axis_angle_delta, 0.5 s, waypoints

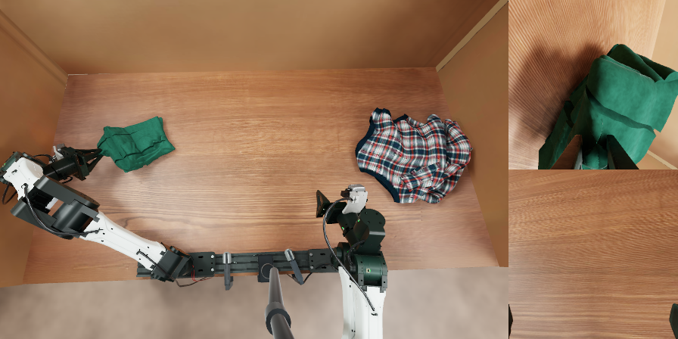R 198 -224 123, 87 17 -47, 8 -97 -22, 95. L 361 545 96, 66 -50 -56, 58 -12 80, 15. Camera 23 19 894, 32 0 -95, -2 -100 -1

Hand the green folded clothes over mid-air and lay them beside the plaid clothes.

right position: 0.0 0.0 0.0
left position: 1.1 -1.8 4.6; rotation: 0.88 -0.47 0.05 2.0; gripper: 0.0
